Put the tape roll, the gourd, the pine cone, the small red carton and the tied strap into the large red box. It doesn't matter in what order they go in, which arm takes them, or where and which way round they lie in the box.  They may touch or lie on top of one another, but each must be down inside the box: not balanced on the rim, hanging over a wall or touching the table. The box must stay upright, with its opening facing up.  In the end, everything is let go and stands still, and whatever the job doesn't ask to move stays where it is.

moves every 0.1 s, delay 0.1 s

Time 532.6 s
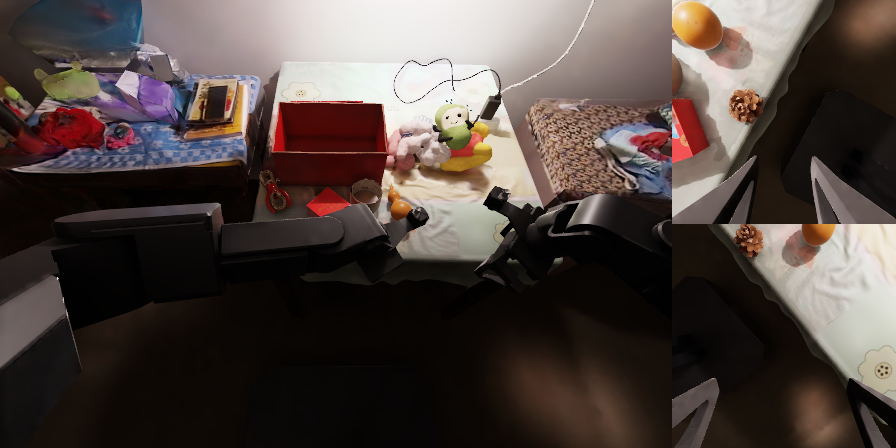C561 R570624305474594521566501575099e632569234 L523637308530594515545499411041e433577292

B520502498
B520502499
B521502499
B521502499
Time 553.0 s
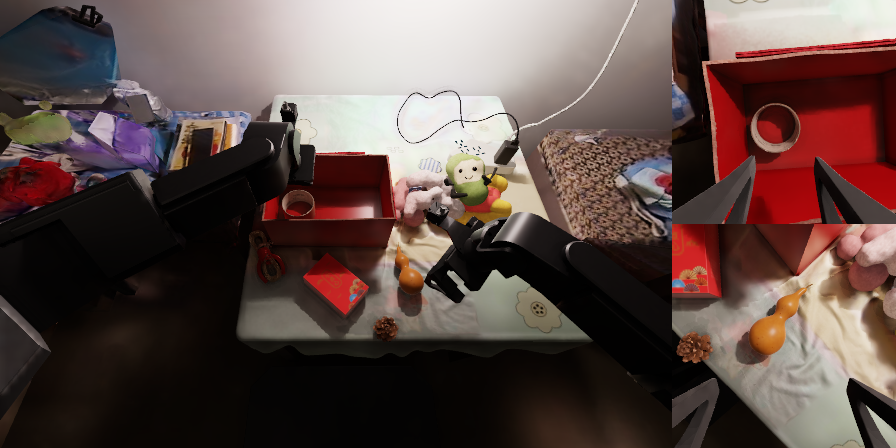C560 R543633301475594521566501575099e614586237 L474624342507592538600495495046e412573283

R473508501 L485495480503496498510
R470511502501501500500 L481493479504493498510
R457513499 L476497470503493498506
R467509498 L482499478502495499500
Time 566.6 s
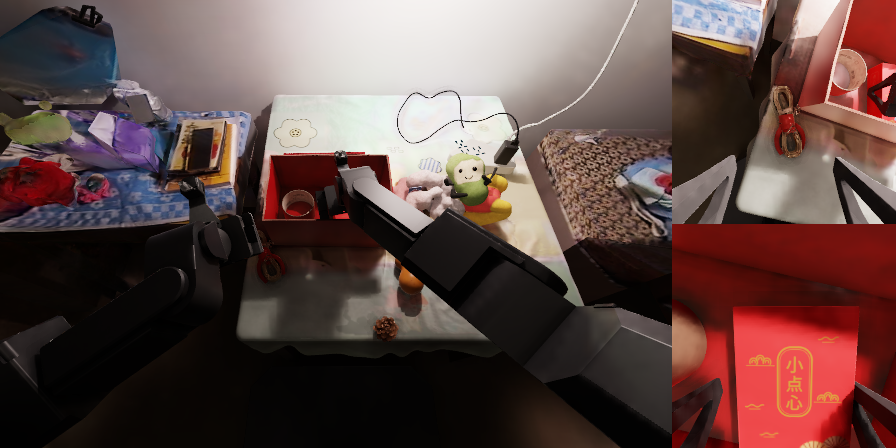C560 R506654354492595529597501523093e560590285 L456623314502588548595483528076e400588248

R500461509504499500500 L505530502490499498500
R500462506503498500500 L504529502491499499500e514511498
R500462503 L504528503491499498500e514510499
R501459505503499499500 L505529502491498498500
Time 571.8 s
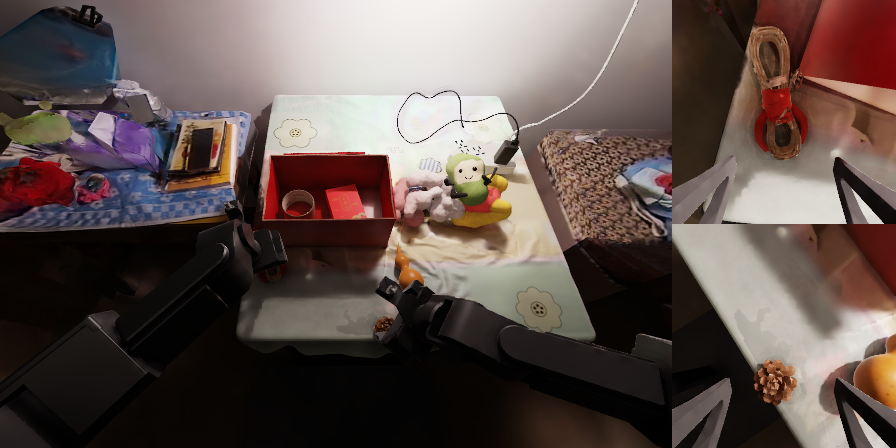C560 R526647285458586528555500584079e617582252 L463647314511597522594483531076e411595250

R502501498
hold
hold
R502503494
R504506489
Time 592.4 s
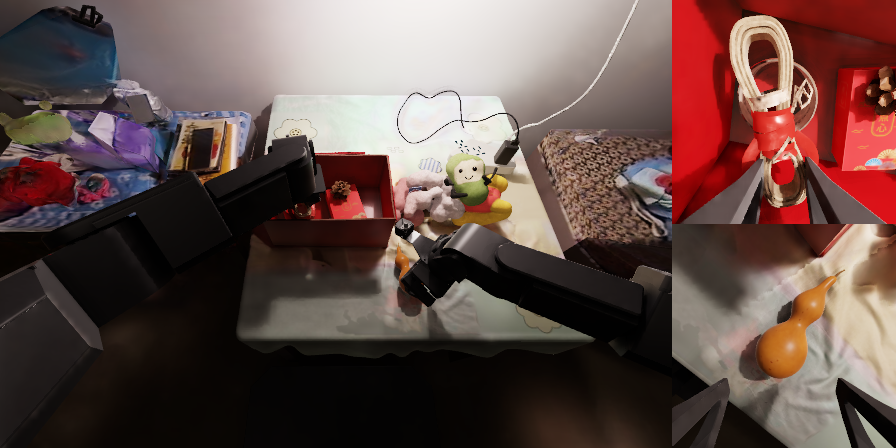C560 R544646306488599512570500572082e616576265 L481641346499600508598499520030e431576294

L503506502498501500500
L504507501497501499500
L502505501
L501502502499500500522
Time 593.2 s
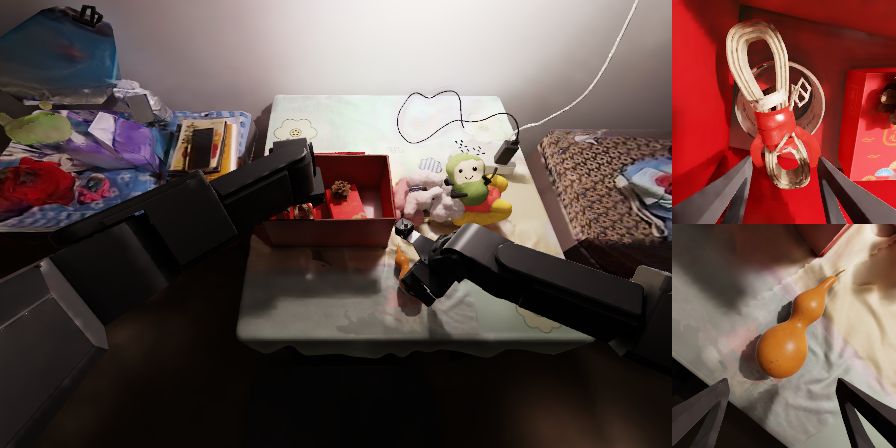C560 R544646306488599512570500572082e616576265 L481644346499600505598500519051e432576294

L503499501
L503499501
L503499501
L503499501
L502499502
L501499502
hold
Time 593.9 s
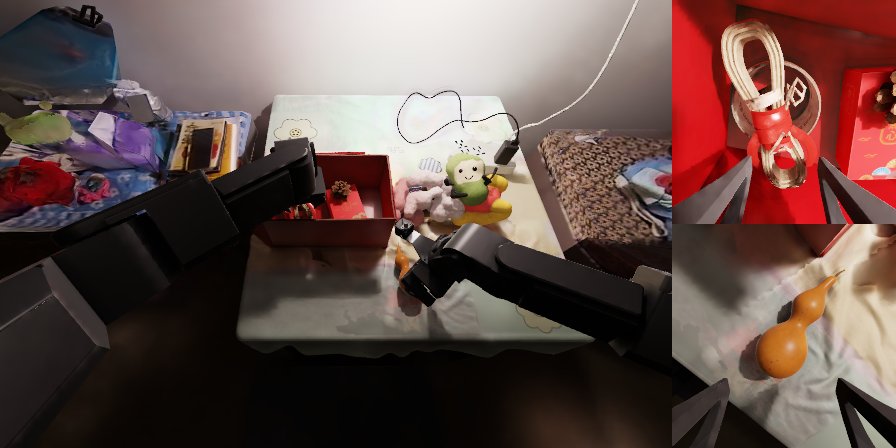C560 R544646306488599512570500572082e616576265 L482644346499600505598500519051e433576295

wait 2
R499511500500499500500 L500488505502500500500
R499521501500498500500 L500477509504500501500
R500527502 L498465511507501501500
R496527502 L497460509508502501500
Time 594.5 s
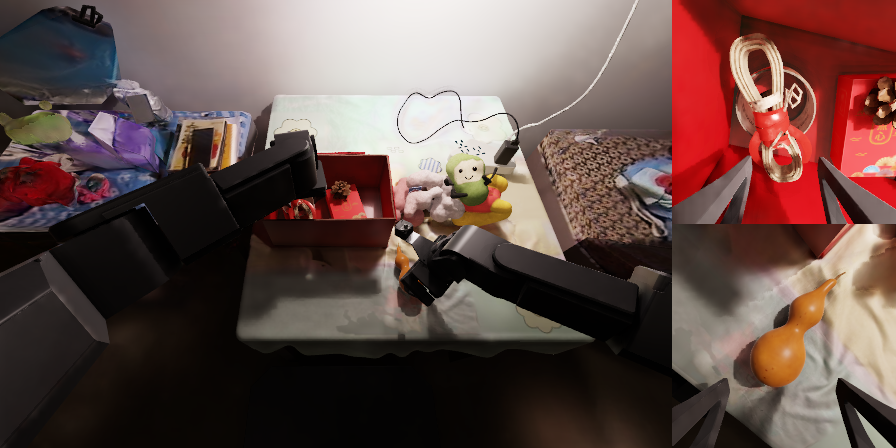C560 R544650307487598512569500572082e615577266 L482639348499600507598500521051e432574296

R495524502 L492466505507501501500
R497519500 L484473493504501501500
R499516499 L481476480e469480501
R498514499 L477478476500502501500e466477499
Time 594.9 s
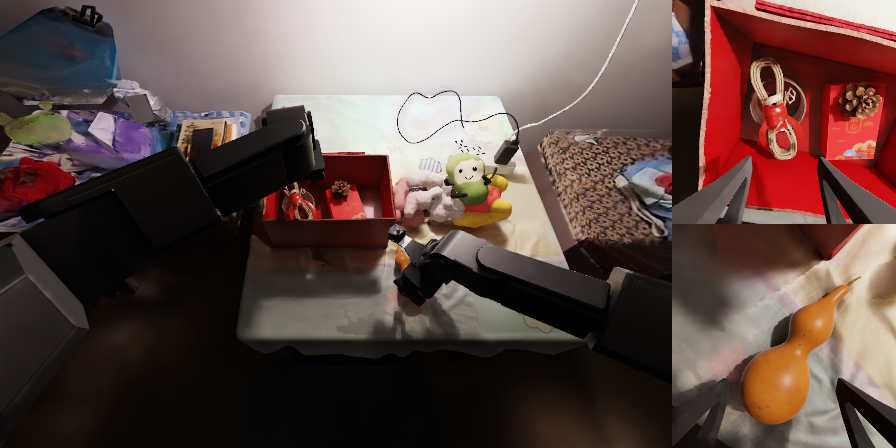C560 R543657309487598512569500572082e612580267 L480626347499599512598499521051e426568298

R497511498499500499495 L476482475499503502500
R498507497499500499495 L480489470498502500500
R499504496499499499490 L483497467497502499500
R500503496500499499490 L481498468496502499500
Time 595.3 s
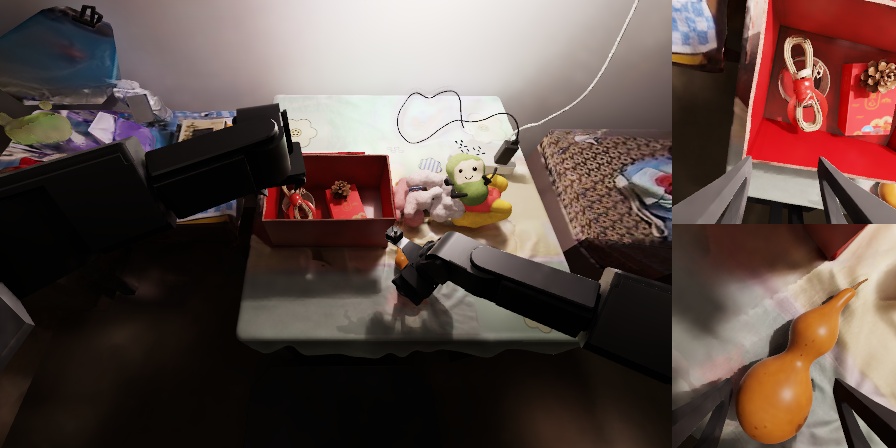C560 R542659309487599511570500572076e610580268 L473619340498599511598500520051e416562297

R500503497500499499490 L480502464495501500500e474491489
R499503497500499500490 L482504469496501500500e478490491
R499503497499500500490 L485500477498502501500
R500503497499500500490 L492496490
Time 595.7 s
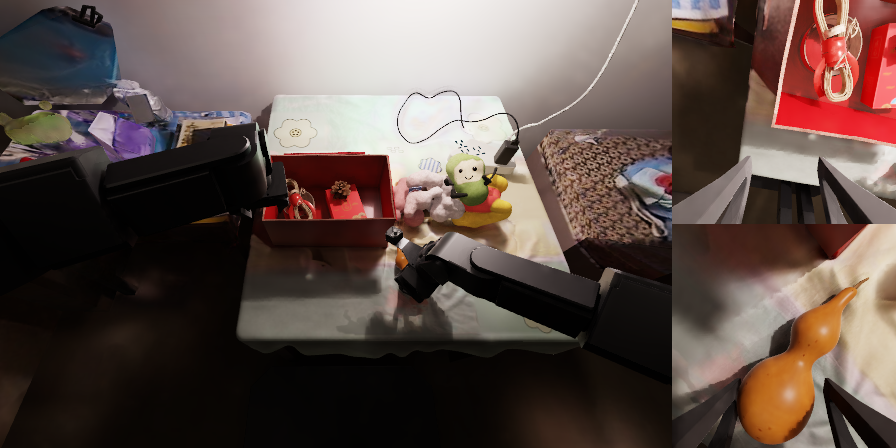C560 R542659309488599512569500572058e610580268 L466620328499600505598500520051e408560293

R500503497500500500490 L496498495
R500503497500500499490 L496500497
R500503497499500499490 L496500497
R502491494499499500490 L496500497
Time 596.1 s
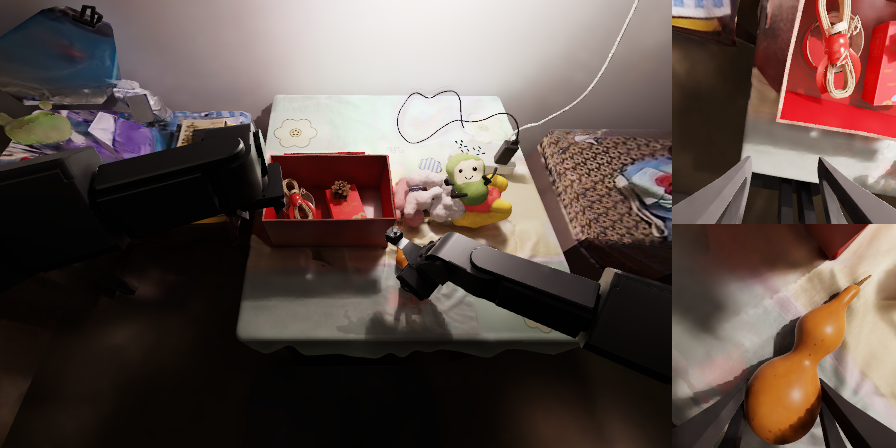C560 R542659309488599512569500572049e611580267 L466619327499600505598500520051e407559293

R505480491499499500490 L496500497
R505468491501500501495 L496500497
R509463493501500501495 L497501498
R506462493501500502495
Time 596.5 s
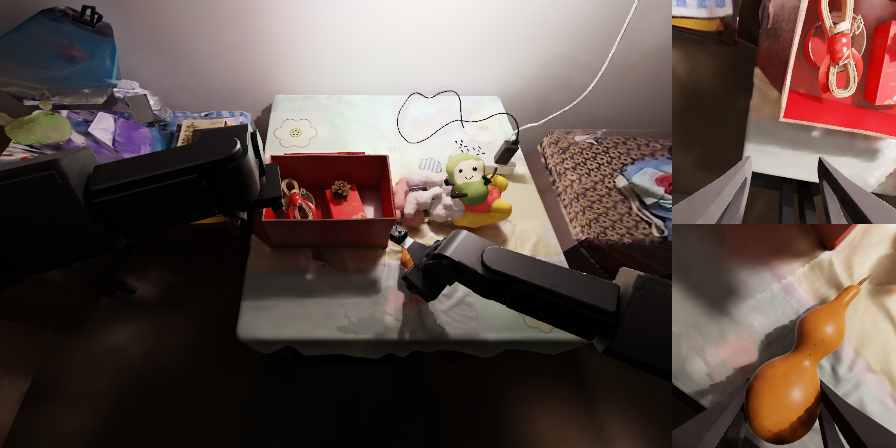C560 R544650305489599510569501572048e615577266 L465619327499600505598500520051e407559293

R499462501503502502505e510494493 Le499494503
R493461509504505503500e504497498 Le499493503
R488462511504506505500 L497497503
R491476505503502503500 L498498502
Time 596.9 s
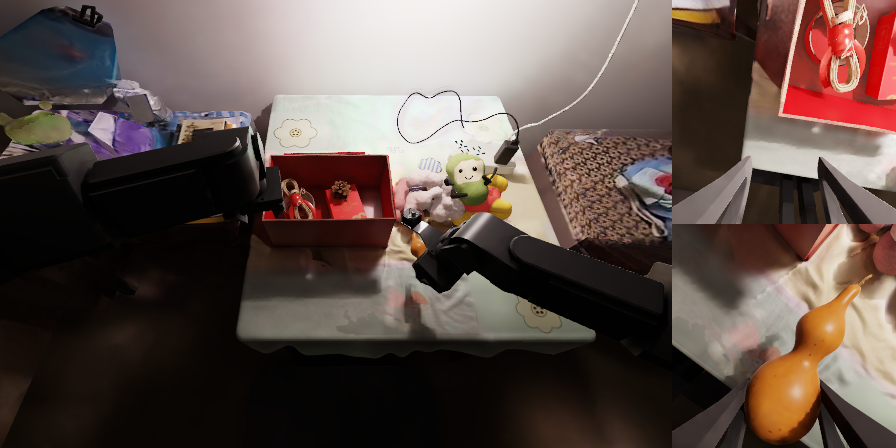C560 R544636307488598513574500567048e618575265 L466619326500600504598500520051e406558293

R487479514504504503500
R483480520504508504500
R474475527507509506500
R480481519505505504500e488500517
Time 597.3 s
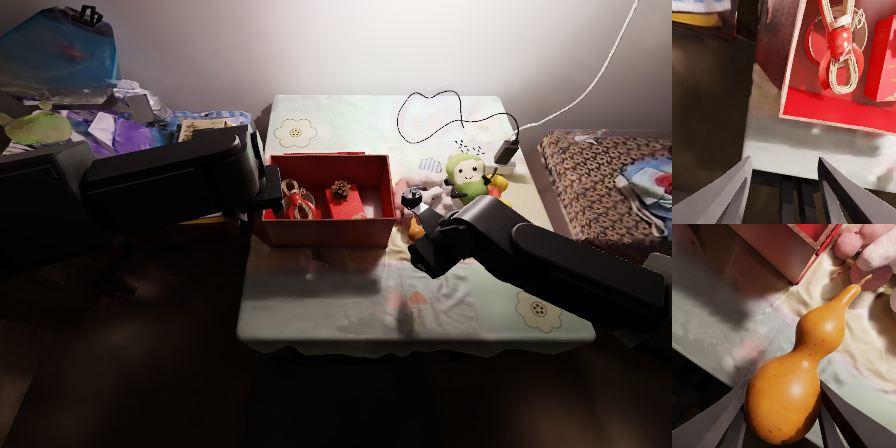C560 R539629314485597520580500559048e615575268 L466619326500600504598500520051e406557293

R483484515504504503500e489497518
R485484516504505502500
R483485516504505502500
R481488513504504503500
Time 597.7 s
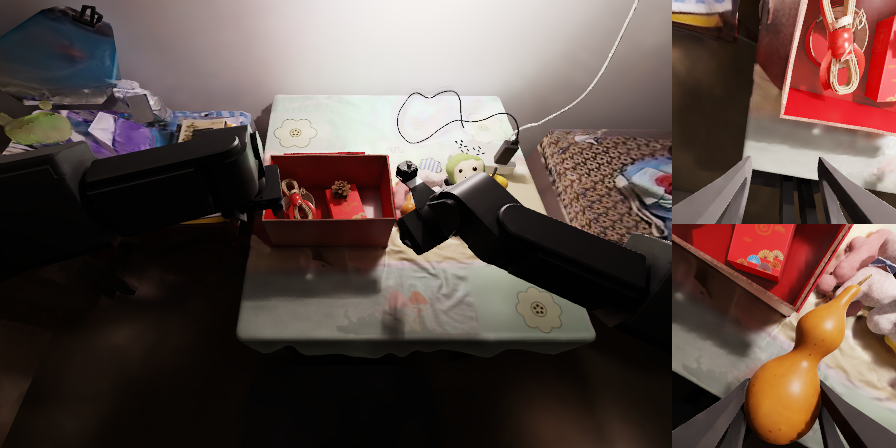C560 R535623320484596525585500553048e612575273 L466619326499600504598500520051e406557293

R488491511503503502500
R493493508502503501500e495493513
R494493510502503501500e496490515
R493494508502501500500
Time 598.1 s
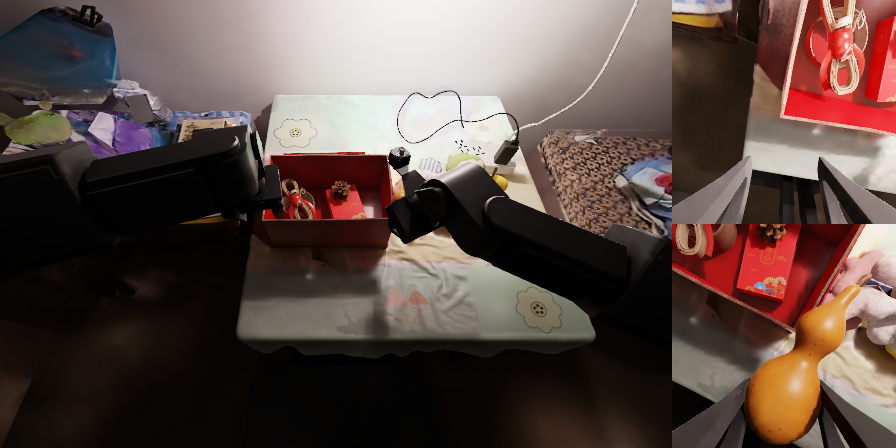C560 R531620324483594529588501548048e608576277 L465619326499600504598500520051e406557293

R494498504
R493499502501501500500
R494497505
R494496506502502500500e496492512
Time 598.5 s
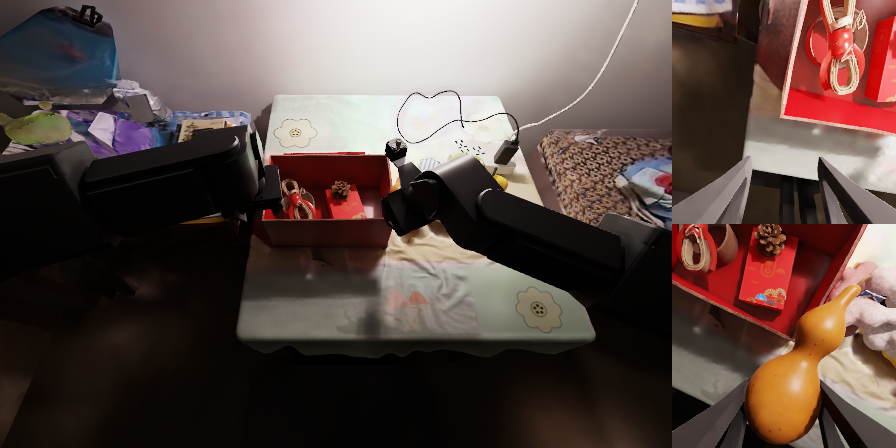C560 R529618326483594531589500547048e606574280 L465619326499600504598500520051e406557293

R495498504e497490513
R497499501
R499501499
R500502498
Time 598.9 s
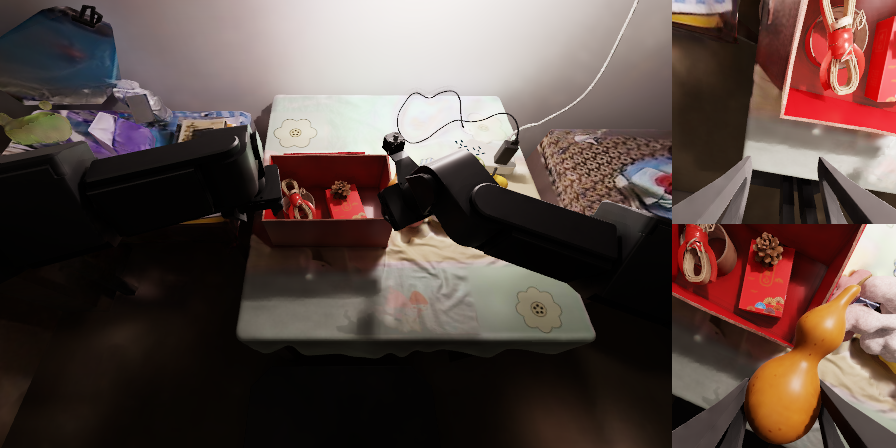C560 R528617327484593533589499545048e605572283 L465619326499600504598500520051e406557293

R499502498
R499502499
R500502499
R499501498
R499501499
R499501499
R499502499
hold
R499501498
R499501498
hold
R500502499
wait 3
R494501506499503500500
R489501512498507500500
R479499523499511500500
R474497530499514500500
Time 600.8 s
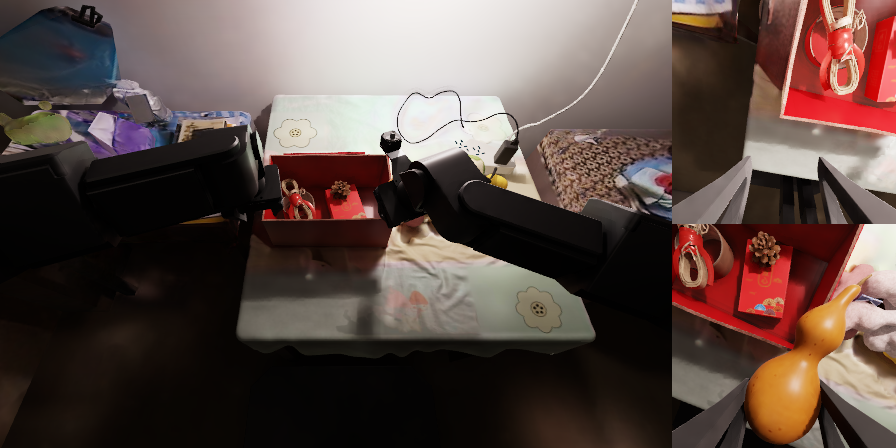C560 R525617331487594532593501536048e600572287 L465619326499600504598500520051e406557293

R483499521500509499500e474491524
R484500522500510499500e474488525
R487501525498513497500
R483501523498511499500
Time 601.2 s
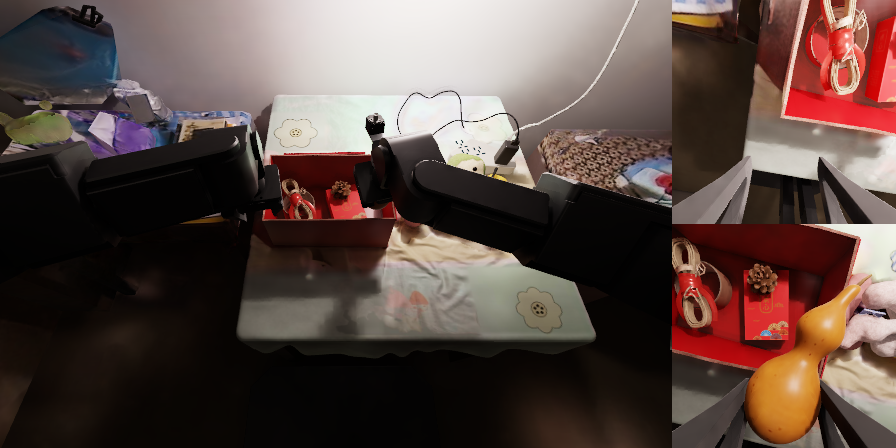C560 R519617338493594532598500522048e589571294 L466619326499600504598500520051e406557293

R476503521498510500500
R481510524497515499500e462494516
R489510523498513499500e470491515
R488515517498507499500
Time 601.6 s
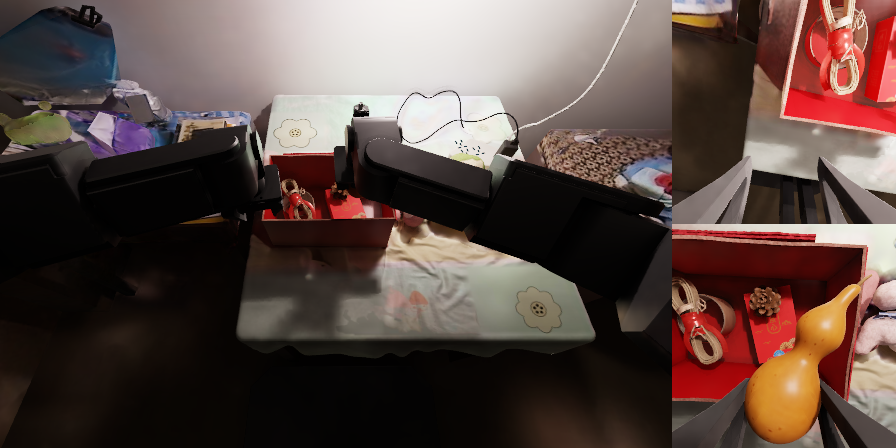C560 R506620342498596530600501504048e571571295 L462620320499600504598500520051e403558287

R492529509495507499500
R496537508494509499500
R495541498493505500500
R498540492493502500500
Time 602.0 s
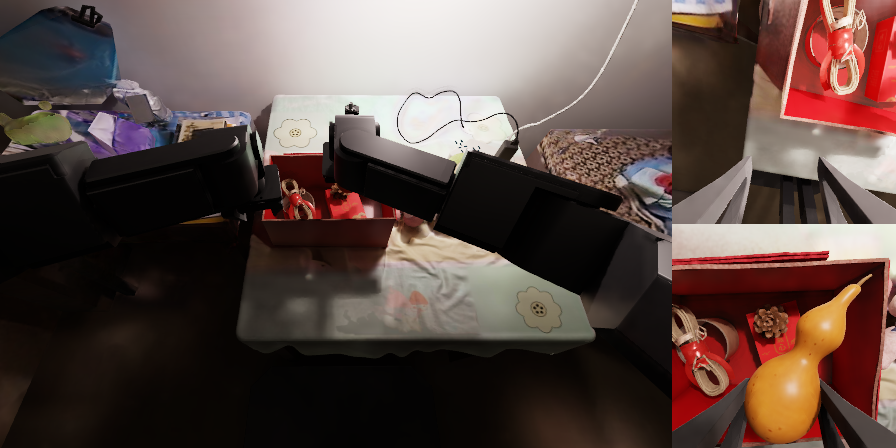C560 R506629352501597526600500498048e567572301 L465619326499600504598500520051e406557293

R504536492494502499500
R503522494496502500500
R499517495496502501500
R497517495497501501500
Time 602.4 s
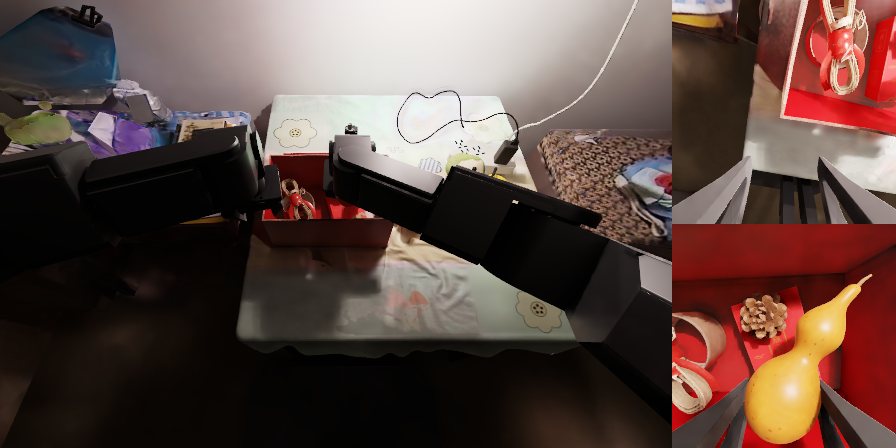C560 R508637351501598522600499497048e564575299 L465619326499600504598500520051e406557293

R498520493497501500500
R499519491496501500500
R499515493496501501500
R499512496
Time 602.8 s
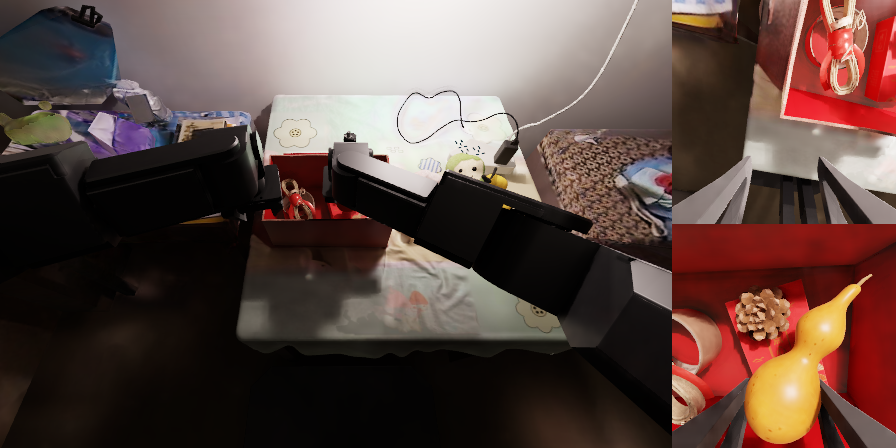C560 R507642350502598519600499496048e563577298 L465619326499600504598500520051e406557293

R499512495
R498514493
R498514492497501500500
R497511493497501500500
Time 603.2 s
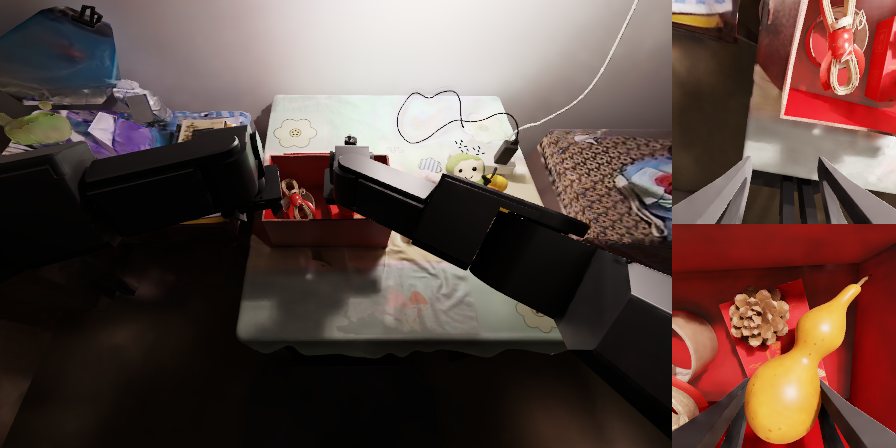C560 R508645350502598519600499496048e562578297 L465619326499600504598500520051e406557293

R498507494498500501522
R498505495498500501522
R499505495498501501515
R499505495
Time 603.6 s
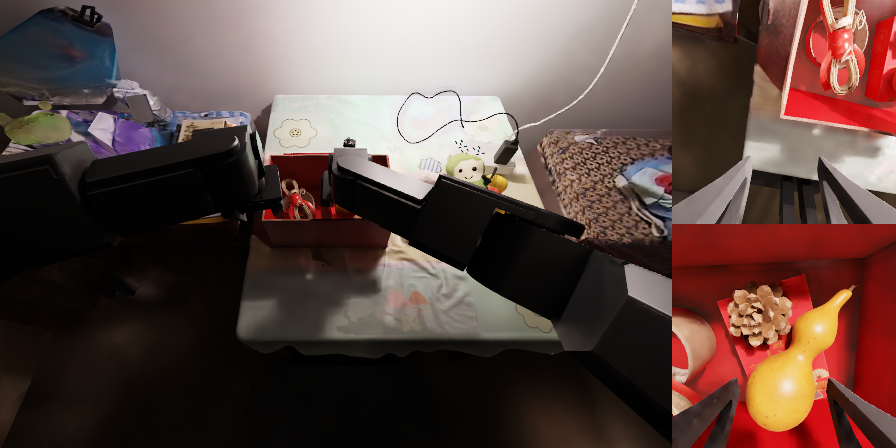C560 R507646350502598518600499496069e561578297 L465619326499600504598500520051e406557293

R499505495
R499505495
R499505495
R499505496
R499503497
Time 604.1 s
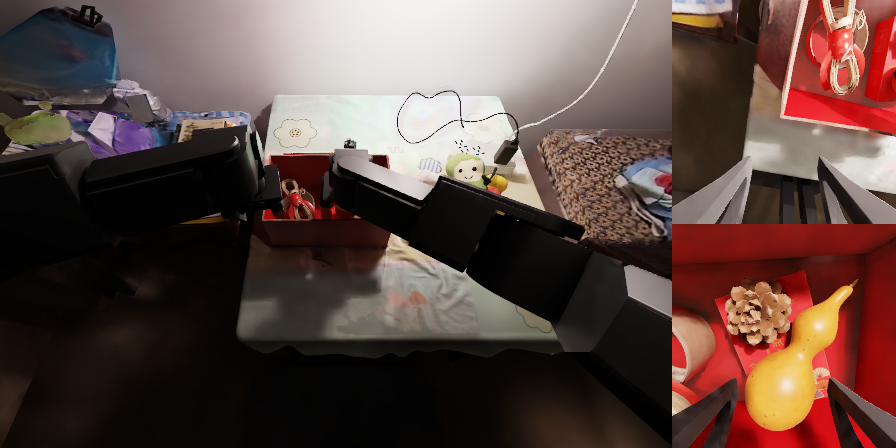C560 R507646349501599517600499496069e561578297 L465619326499600504598500520051e406557293

R498501499
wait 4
R498489502
R497479505
R495462512
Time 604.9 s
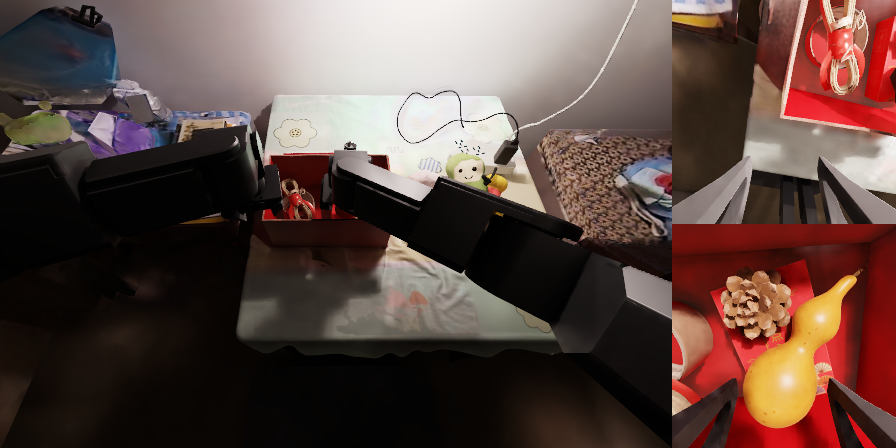C560 R507646347501599513600500494069e561577298 L465619326499600504598500520051e406557293

R495448520504498500500
R494441525505498500500
R499444523505499499500
R502456518504499498500
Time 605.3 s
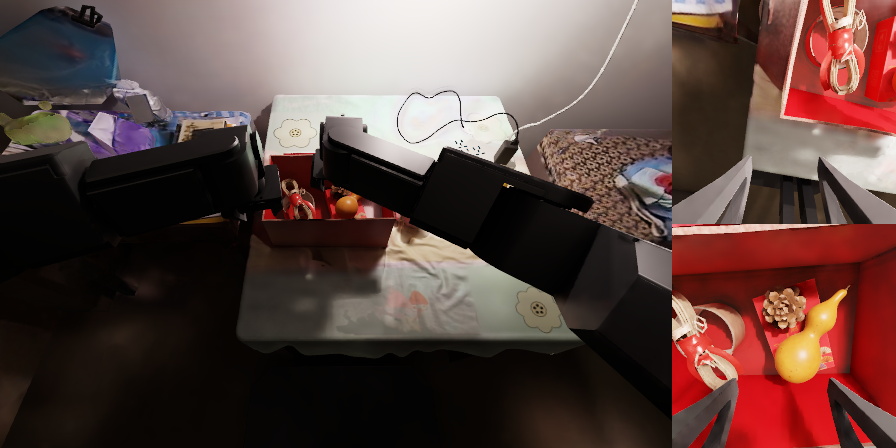C560 R503627352499599513600501495069e561569303 L465619326499600504598500520051e406557293

R502465514503498499500
R503480510503499499500
R505490507503500499500e504487507
R506496504e504491505
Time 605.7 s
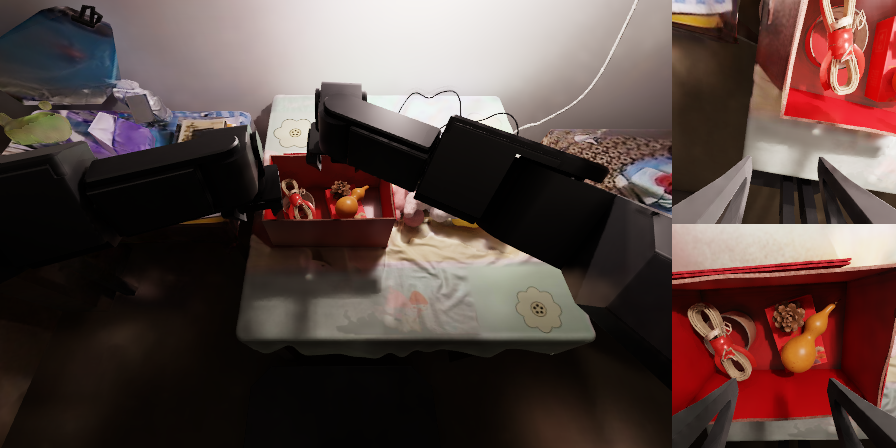C560 R501620354499599514600502495069e561563307 L465619326499600504598500520051e406557293

R507494506503499497500
R506493507503500498500
R505494506
R504494506
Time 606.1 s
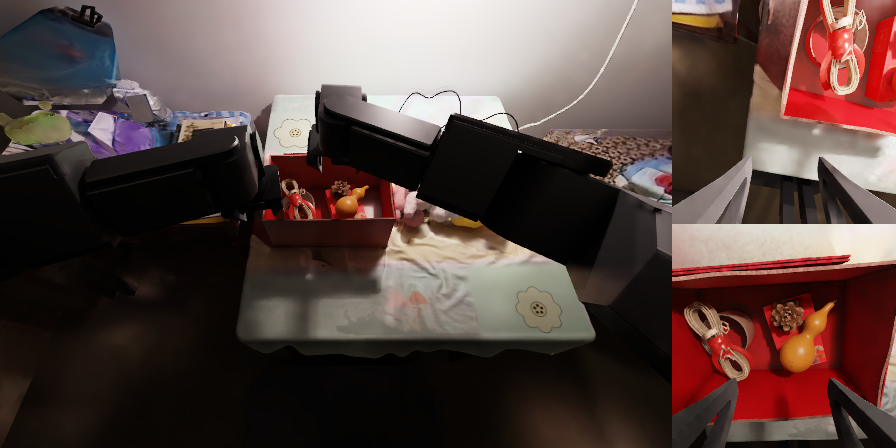C560 R502620354500599514600501496069e561562308 L465619326499600504598500520051e406557293

R505494506
R504494506
R504494506
R505494506
R504494506
R505494506
R504494506
R505494506
R504494506
R505494506
R504494506
R504494506
R504494506
R505494506
R505494506
R504495505
R504496504
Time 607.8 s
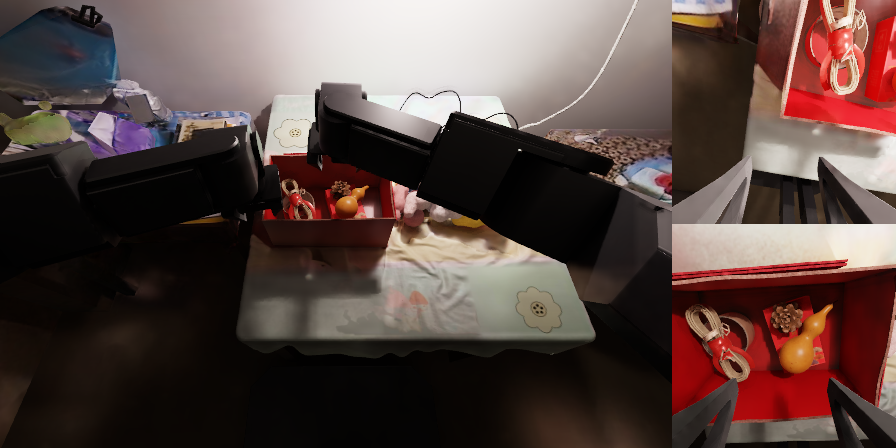C560 R502619354500599515600501496069e561562308 L465619326499600504598500520051e406557293

R504497503
R504497503
R504497504
R504497504
R504497504
R504497504
R504497504
R504497503
R502498501
hold
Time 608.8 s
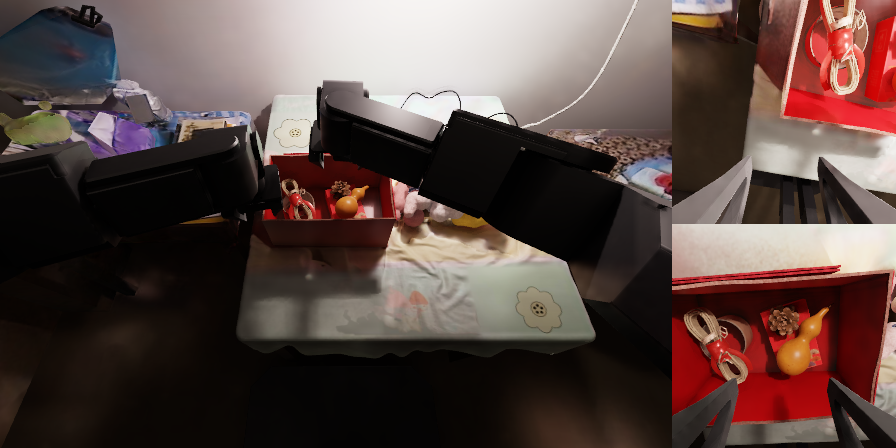C560 R503619355501599516600500495069e562561308 L465619326499600504598500520051e406557293

hold
hold
hold
hold
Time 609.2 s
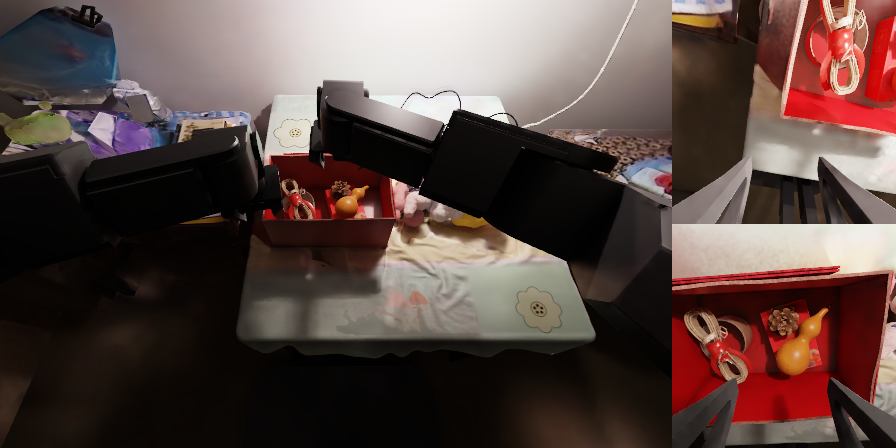C560 R503618355501599516600500496069e562561308 L465619326499600504598500520051e406557293

done
